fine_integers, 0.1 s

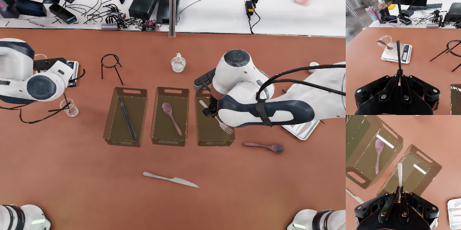R 423 -174 123, 2 0 -100, 59 -81 1, 8. L 533 467 143, 55 30 -78, 30 -94 -15, 5. Camera -5 5 961, 45 -1 -89, 1 -100 2
42349,-17368,12263,29867,9690,294,764,53319,46741,14268,-27306,-3591,-9062,527

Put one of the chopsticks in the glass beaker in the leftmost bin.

45469,-19073,11395,30618,7349,413,30,55034,46973,19137,-27380,-3437,-9159,0
